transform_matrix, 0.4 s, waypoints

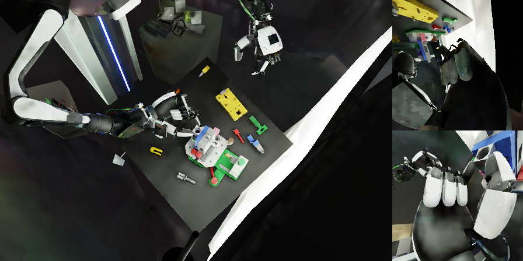R 462 -55 159, 83 17 -52, 21 -98 1, 20, tips 37 96 68, 39 49 74, 22 74 5, 36 74 -9, 47 74 -25. L 425 243 144, 0 -92 -39, 99 5 -11, 54, tips 43 -112 77, 42 -32 80, 28 -73 16, 41 -70 3, 56 -67 -11. Camera 691 -271 1244, -19 19 -96, 70 71 0
right matrix: 0.511 0.205 0.835 0.462 0.113 -0.979 0.172 -0.055 0.852 0.007 -0.523 0.159; gripper: 0.020; thumb: 0.037 0.096 0.068; index: 0.039 0.049 0.074; middle: 0.022 0.074 0.005; ring: 0.036 0.074 -0.009; little: 0.047 0.074 -0.025
left matrix: -0.125 0.992 0.005 0.425 0.389 0.053 -0.920 0.243 -0.913 -0.113 -0.393 0.144; gripper: 0.054; thumb: 0.043 -0.112 0.077; index: 0.042 -0.032 0.080; middle: 0.028 -0.073 0.016; ring: 0.041 -0.070 0.003; little: 0.056 -0.067 -0.011

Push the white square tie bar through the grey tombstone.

right matrix: 0.513 0.195 0.836 0.462 0.107 -0.981 0.163 -0.055 0.852 0.006 -0.524 0.159; gripper: 0.045; thumb: 0.036 0.104 0.070; index: 0.039 0.044 0.076
left matrix: -0.121 0.993 0.005 0.425 0.389 0.052 -0.920 0.243 -0.914 -0.109 -0.392 0.144; gripper: 0.060; index: 0.042 -0.034 0.080
